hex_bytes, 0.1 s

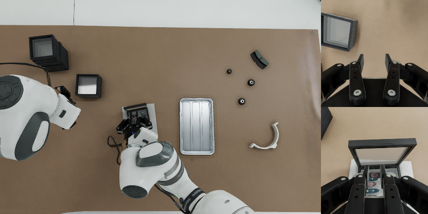R -83 831 93, -9 71 69, 99 -2 15, 21. L -290 735 100, -1 100 3, 23 3 -97, 44. Camera 886, 3 99 15, 100 -3 0

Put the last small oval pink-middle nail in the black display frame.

7FD7FB8228138447F0FFF8008008008008008007F8
